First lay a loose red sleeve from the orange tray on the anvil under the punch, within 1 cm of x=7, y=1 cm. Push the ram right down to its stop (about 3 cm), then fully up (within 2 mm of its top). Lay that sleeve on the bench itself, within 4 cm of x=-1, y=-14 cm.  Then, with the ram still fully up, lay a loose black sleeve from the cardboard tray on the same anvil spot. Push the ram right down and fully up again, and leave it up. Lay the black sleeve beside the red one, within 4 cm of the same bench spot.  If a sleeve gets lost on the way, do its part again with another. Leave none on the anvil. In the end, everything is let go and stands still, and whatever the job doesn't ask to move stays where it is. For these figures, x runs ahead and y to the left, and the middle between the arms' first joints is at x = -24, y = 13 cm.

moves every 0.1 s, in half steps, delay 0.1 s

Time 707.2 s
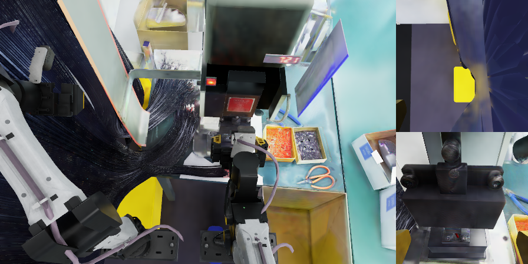C566 R527681328505540592600499495093 L422630328501588547600501496094

R493486505506500499500
R492488504504498501500
R495488503
R499488504
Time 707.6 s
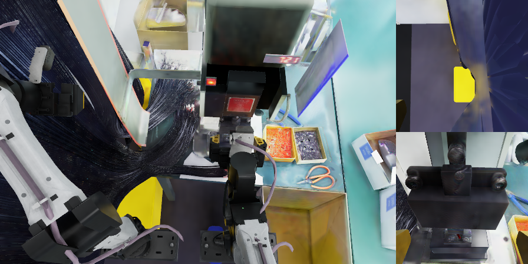C566 R526680328505539592600499495093 L422630328501588547600501496094

R501488506
R502488504
R502488504
R502490504
R502490504
R500490503
R500494503
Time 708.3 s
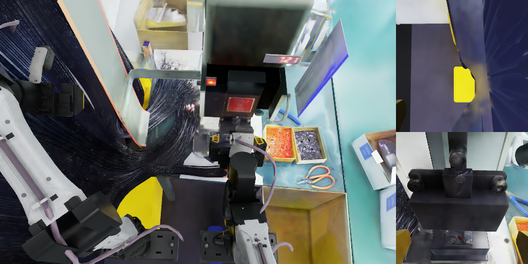C566 R526680328505538592600499495093 L422630328501588547600501496094

R500494503
R500494503
R502496501
R502496501
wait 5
R498500509503498500500
R496500518
R497506520503498500500
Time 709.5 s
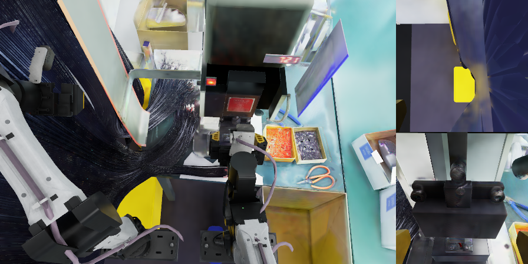C566 R526677330505534594600500495093 L422630328501588547600501496094

R497516520498498499500
R498514519501498498500
R498514516
R500516510498500499495
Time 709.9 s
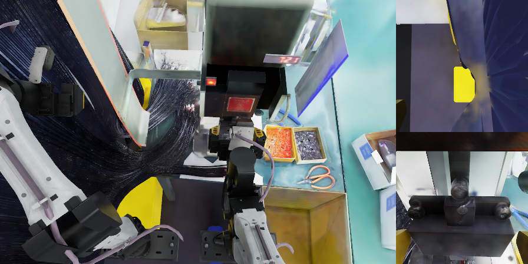C566 R526677334505531595600500495093 L422630328501588547600501496094

R499510507500500497495
R499510502498498499490
R498512499497498498490
R498510499497498498490
